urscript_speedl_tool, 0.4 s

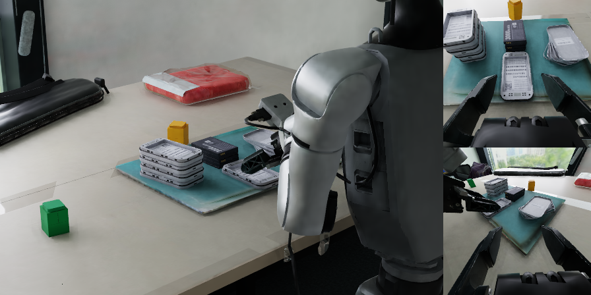R 194 502 1308, -95 29 8, 10 6 99, 64. L 71 512 1232, -52 59 62, 77 -1 64, 74. Camera 550, 0 37 93, 100 0 0

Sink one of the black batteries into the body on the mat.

speedl(in_tool([0.048, -0.010, 0.109, -0.39, -0.19, 0.17]), a=5) # right
rq_move(58) # right
speedl(in_tool([0.036, -0.077, -0.019, -0.01, 0.07, 0.01]), a=5) # left
rq_move(22) # left
